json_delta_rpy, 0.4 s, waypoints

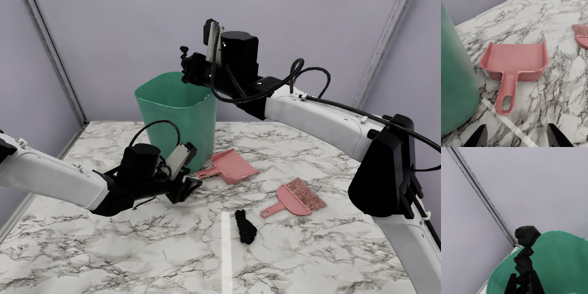R 507 85 350, 73 69 -1, 61 -65 -47, 9. L 363 75 77, 61 -65 -46, -75 -66 -6, 53. Camera -90 -1 568, 77 -1 -64, 0 -100 1

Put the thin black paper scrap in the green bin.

{"right": {"position": {"x": 1.0, "y": 2.0, "z": -8.1}, "rotation": {"roll": -0.4, "pitch": 0.5, "yaw": -0.1}, "grip": 0.51}, "left": {"position": {"x": 9.1, "y": 1.4, "z": -3.9}, "rotation": {"roll": -0.1, "pitch": 0.0, "yaw": 0.0}, "grip": 0.55}}
